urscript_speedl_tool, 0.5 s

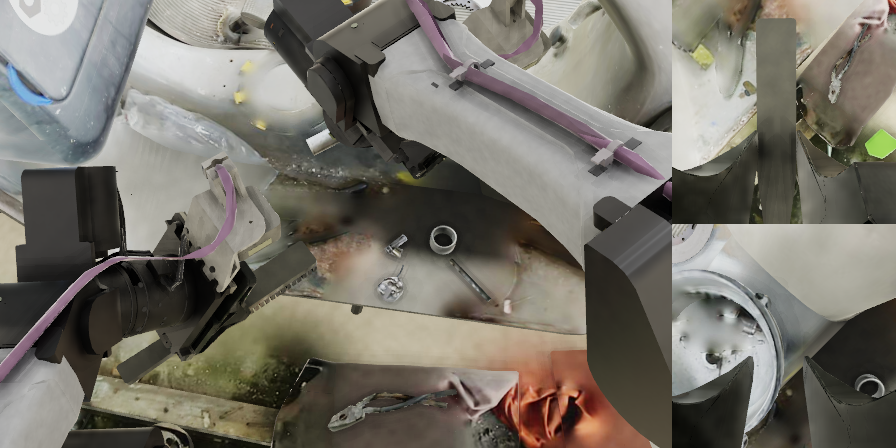R 58 591 379, 49 72 50, 54 20 -82, 37. L -132 624 221, 57 71 41, 58 1 -82, 27. Camera 685, -5 90 43, 100 6 0

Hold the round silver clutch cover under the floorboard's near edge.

speedl(in_tool([-0.001, 0.000, 0.000, 0.00, 0.00, 0.00]), a=5) # right
rq_move(162) # right
speedl(in_tool([0.000, 0.000, 0.000, 0.00, 0.00, 0.00]), a=5) # left
rq_move(255) # left
